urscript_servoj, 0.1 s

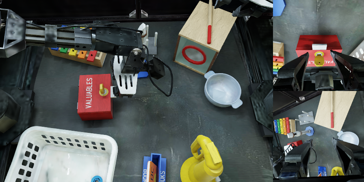R joints -19 -27 13 -19 81 87, 148 -211 332, 43 24 -87, -19 -92 -35, 45. L joints 8 23 -4 1 86 1, 58 81 106, 0 25 -97, -100 -9 -2, 50. Camera -296 21 770, 45 -1 -89, -2 -100 -1
servoj([-0.3260, -0.4732, 0.2305, -0.3328, 1.4117, 1.5259]) # right
rq_move(64) # right
servoj([0.1338, 0.3982, -0.0730, 0.0260, 1.4946, 0.0120]) # left
rq_move(43) # left

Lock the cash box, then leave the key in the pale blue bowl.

rq_move(63) # right
servoj([0.1394, 0.3544, -0.0665, 0.0100, 1.4999, -0.1385]) # left
rq_move(93) # left
